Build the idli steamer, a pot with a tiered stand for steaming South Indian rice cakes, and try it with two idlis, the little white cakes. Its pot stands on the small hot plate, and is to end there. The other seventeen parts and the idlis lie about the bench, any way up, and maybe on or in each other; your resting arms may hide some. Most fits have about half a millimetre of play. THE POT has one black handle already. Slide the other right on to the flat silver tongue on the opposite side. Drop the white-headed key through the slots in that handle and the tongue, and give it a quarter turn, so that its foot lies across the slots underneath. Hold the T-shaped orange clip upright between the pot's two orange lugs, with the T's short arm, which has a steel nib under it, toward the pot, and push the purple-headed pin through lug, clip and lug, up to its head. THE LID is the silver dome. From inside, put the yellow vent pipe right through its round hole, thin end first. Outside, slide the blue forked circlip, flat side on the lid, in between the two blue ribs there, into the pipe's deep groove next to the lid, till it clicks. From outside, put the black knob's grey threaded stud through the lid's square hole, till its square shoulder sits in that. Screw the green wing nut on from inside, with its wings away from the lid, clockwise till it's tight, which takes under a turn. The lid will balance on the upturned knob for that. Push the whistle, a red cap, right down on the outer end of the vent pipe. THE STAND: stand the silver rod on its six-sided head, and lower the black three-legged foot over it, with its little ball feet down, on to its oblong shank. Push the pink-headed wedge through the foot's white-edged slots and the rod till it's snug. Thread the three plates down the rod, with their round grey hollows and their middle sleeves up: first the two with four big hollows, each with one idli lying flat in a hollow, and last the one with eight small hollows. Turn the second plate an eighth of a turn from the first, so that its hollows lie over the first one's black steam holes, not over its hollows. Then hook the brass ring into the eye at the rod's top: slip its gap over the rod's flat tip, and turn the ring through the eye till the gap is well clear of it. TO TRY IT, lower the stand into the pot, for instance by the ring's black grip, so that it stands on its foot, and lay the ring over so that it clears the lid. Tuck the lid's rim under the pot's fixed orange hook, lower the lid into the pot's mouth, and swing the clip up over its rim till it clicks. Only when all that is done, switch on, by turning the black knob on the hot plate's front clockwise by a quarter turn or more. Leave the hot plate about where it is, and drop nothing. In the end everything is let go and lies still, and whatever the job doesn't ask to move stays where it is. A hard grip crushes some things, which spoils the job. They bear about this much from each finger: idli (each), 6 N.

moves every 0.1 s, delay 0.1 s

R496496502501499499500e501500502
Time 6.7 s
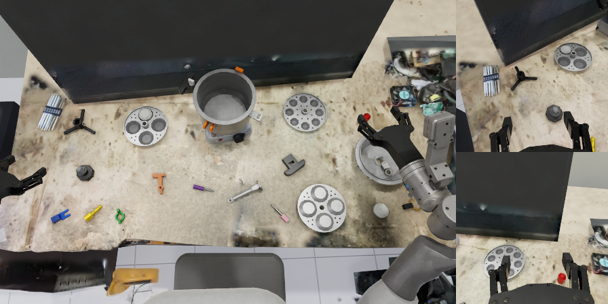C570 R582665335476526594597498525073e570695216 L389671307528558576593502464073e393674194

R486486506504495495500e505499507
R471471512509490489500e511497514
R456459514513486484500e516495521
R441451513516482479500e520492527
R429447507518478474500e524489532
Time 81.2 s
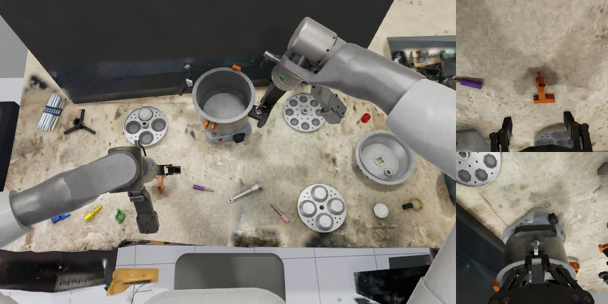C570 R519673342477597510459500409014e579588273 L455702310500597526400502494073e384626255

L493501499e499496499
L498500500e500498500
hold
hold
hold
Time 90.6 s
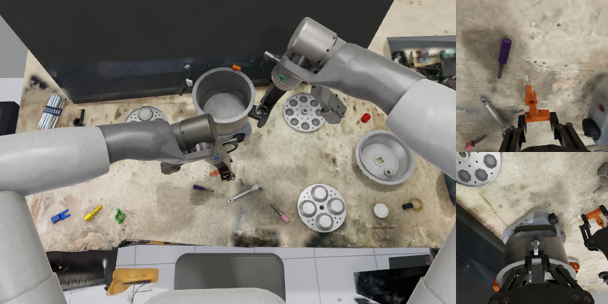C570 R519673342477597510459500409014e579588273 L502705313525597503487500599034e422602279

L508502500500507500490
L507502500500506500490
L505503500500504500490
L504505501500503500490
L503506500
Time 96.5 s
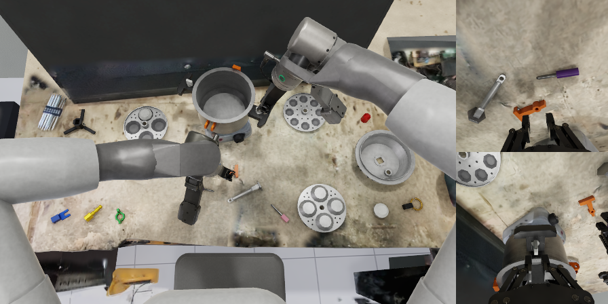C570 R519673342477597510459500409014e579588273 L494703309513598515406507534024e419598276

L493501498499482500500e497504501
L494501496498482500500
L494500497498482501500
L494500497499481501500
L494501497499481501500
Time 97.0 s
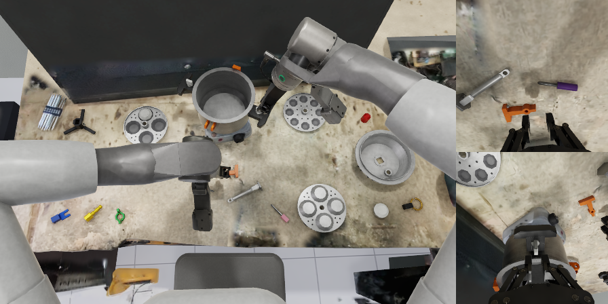C570 R519673342477597510459500409014e579588273 L491703309507598517400507499024e418598276

L494501496498482501500
L494500497499482500500
L494500497499482500500
L493501496498481501500
L493501497498481501500
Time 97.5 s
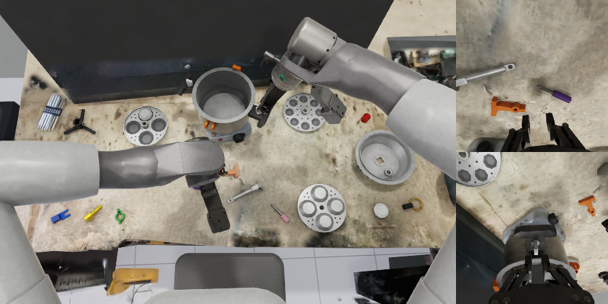C570 R519673342477597510459500409014e579588273 L488703307501599515406506465024e419599277

L494500498499482501500
L494500498499481500500
L494500497498481500500
L494500498498482500500
L496500500499489500500
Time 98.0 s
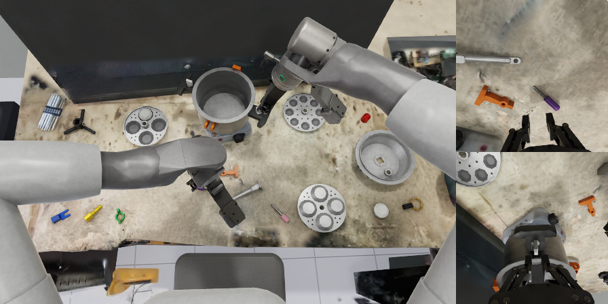C570 R519673342477597510459500409014e579588273 L485703305496599512423505436024e419600278

L496501499499490501500e504497500
L495501498499486501500e504497500
L496499501500488501500
L496499500500489500500
L497500499499489500500
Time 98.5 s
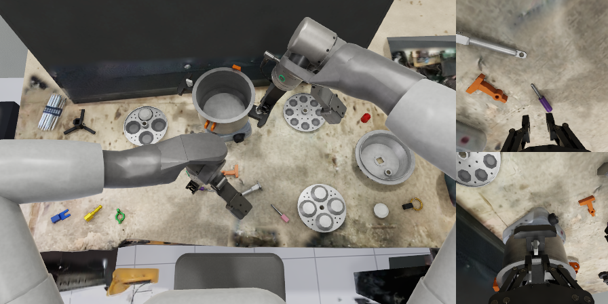C570 R519673342477597510459500409014e579588273 L483703305493599509438503421024e419601278

L496501499499488500500
L497501500499492500500
L498500500499492500500
L497500499499489500500
L496500499500487500500
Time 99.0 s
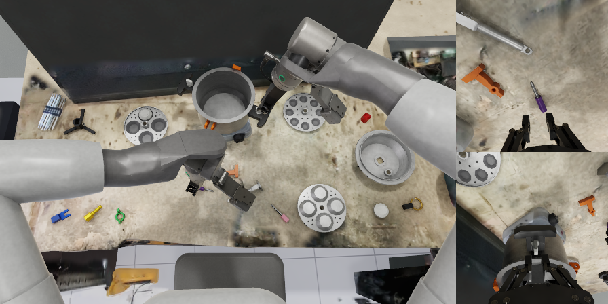C570 R519673342477597510459500409014e579588273 L481703304492599506453501412024e419602278

L497500500500492500500
L498500500499492500500e501498500
L497500499499489500500e501499500
L495500501500489501500
L497500500500491500500
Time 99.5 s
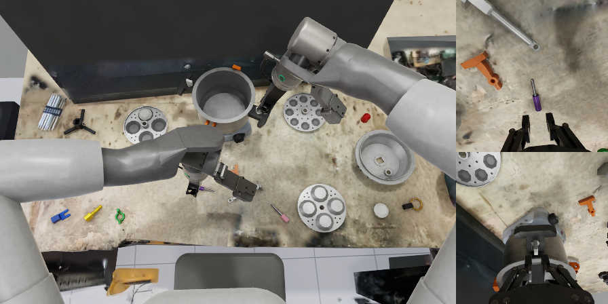C570 R519673342477597510459500409014e579588273 L479703303491600503470500405024e418603278

L498501501500493500500
L499501500499496500500
Le502496499
Le502495499
L499499503
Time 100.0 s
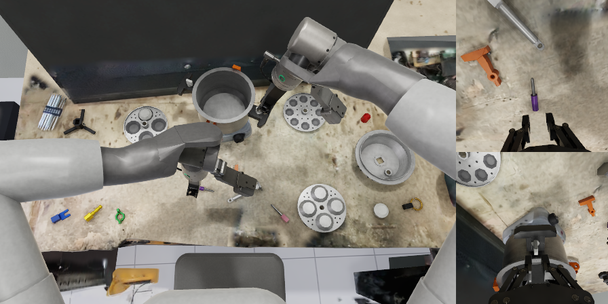C570 R519673342477597510459500409014e579588273 L479703303491600501476499403024e418604278

L499500502
hold
hold
hold
hold
hold
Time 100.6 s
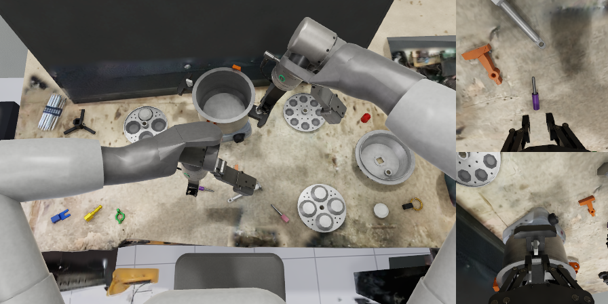C570 R519673342477597510459500409014e579588273 L479703303491600502476499403024e418603279

hold
L500502500
L500505500
L499508499
L499508499500499500500
L499507499e505496500
L499506499e506493500
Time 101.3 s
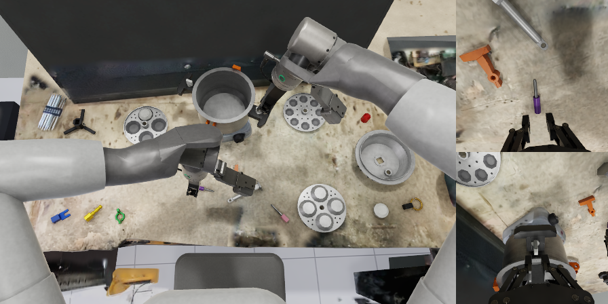C570 R519673342477597510459500409014e579588273 L479706303491600501477499403024e419604279

L497505501
L498505500
L499503499
L500503499e506494500
L500504500e507493500
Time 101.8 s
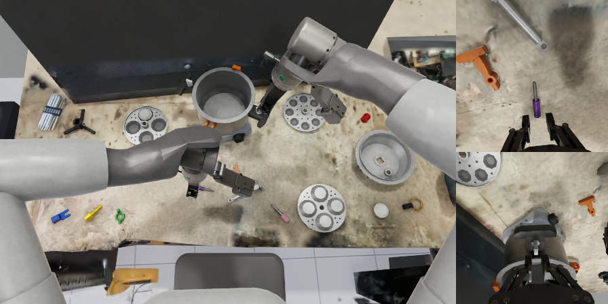C570 R519673342477597510459500409014e579588273 L479708303491600501477499403024e420603279

L498504502
L498504500500499501500
L499505499
L499505499
L499505500e506494500
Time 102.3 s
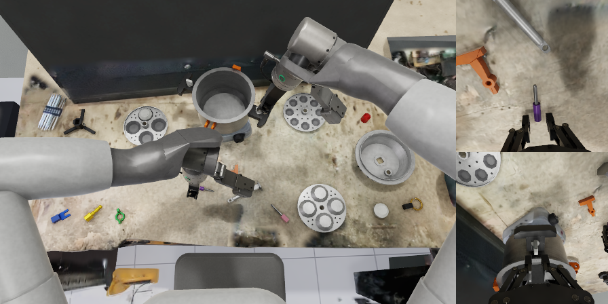C570 R519673342477597510459500409014e579588273 L478710303490600502478500403024e422602279

L499505500e507493500
L498503502
L499503500
hold
hold
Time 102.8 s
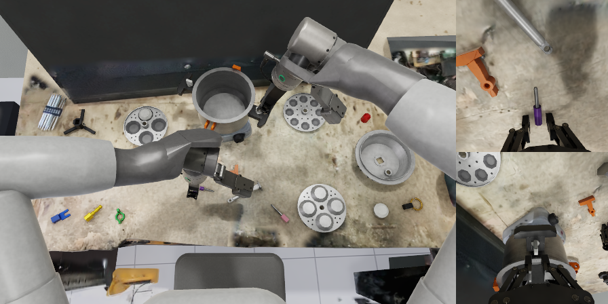C570 R519673342477597510459500409014e579588273 L478712303490599502478500403024e424601279

hold
hold
L500500499500500500477
L500500500500500500477
L500500500500500500488
L500500500500500500492
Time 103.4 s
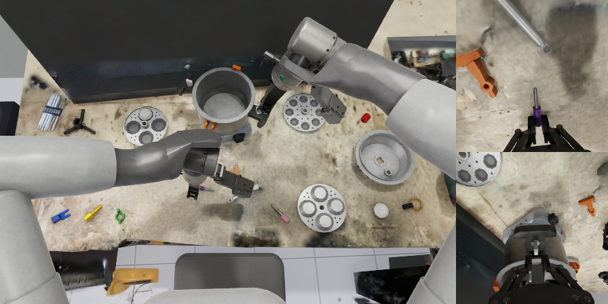C570 R519673342477597510459500409014e579588273 L478712303490599502478500403009e424601279

L500500500500500500492
L500500500500500500492
L500495500
L500491500
L500487500
L500485500
L500484500
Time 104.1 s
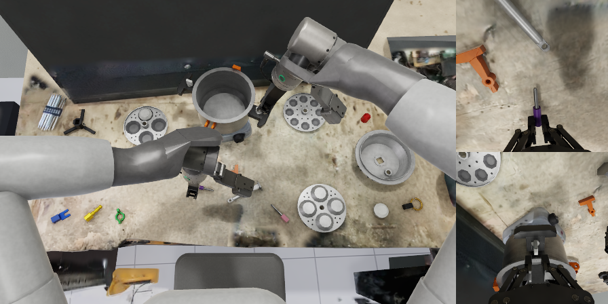C570 R519673342477597510459500409014e579588273 L478708303490599502478499403009e423598278

L500485501
L500487500e503486494
L501488500e503486494
L500492502
L500497500
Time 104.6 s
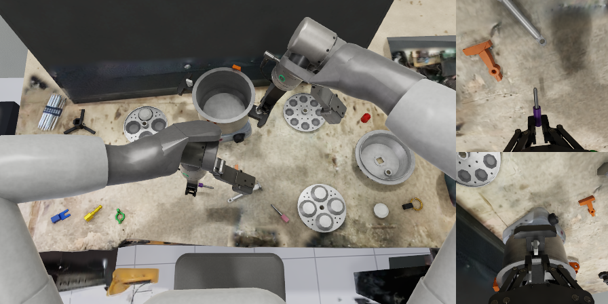C570 R519673342477597510459500409014e579588273 L478702303490599502478500402009e423593276

hold
hold
L499499503501501499492e496500499
L496498513504502496492e487502497
L492495526508502492492e474505493
L488492537511503490492e463509488
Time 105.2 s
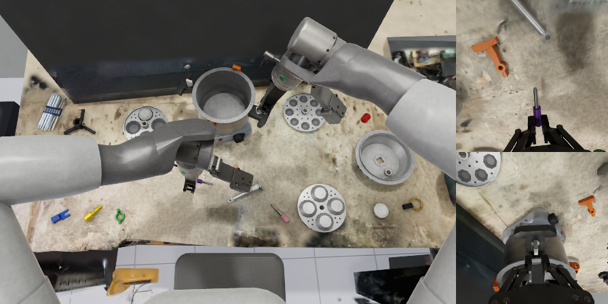C570 R519673342477597510459500409014e579588273 L477701309496600508475507403009e417595273

L483488543514504488492e455513483
L478485545516504487492e449517477
L471482545518504487492e447521470
L466481541519505488492e448523464
L461480534519504490492e452525459
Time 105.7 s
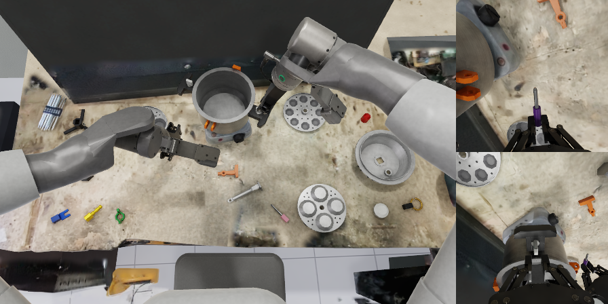C570 R519673342477597510459500409014e579588273 L465692333519590538471542414009e395603261

L458480526518503493492e458526457
L460481518517503495492e465526457
L463484512515503496492e472524458
L468488506512502497492e479520463
L475491503509501498492e486515472
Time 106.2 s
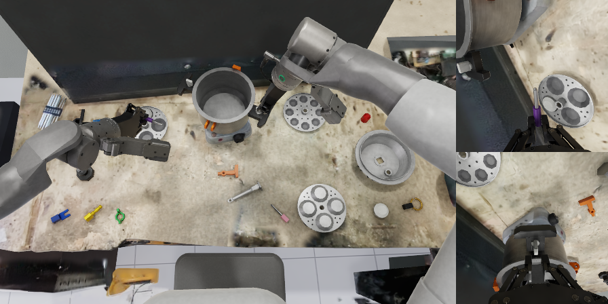C570 R519673342477597510459500409014e579588273 L445683342528574561470567433009e378614243

L485495500505500499492e493509483
L494499499e497504493
hold
hold
hold
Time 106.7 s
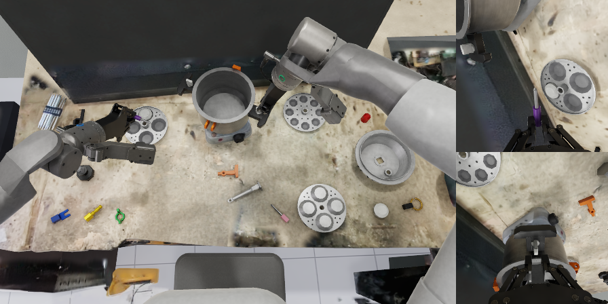C570 R519673342477597510459500409014e579588273 L441682342529571564470571436009e375617236

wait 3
R500499500500503500500
R500498499499505501500
R499496497497510501500
R498496496496515501500
R497495496495517501532
R498494497495517501532e491490497
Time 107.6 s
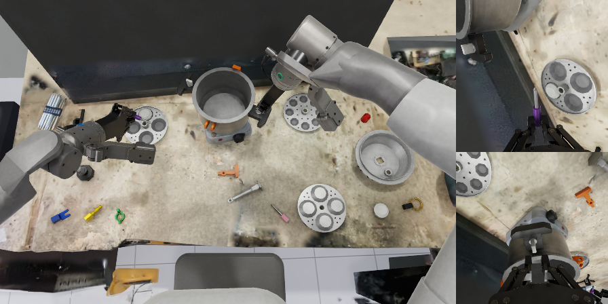C570 R519671341478597510440494420024e579588273 L441682342529571564470571436009e375617236

R498494498496518501521e488484495
R501493499497518499505
R501494497496518500500
R500494496496518500500
R500494496496518500500
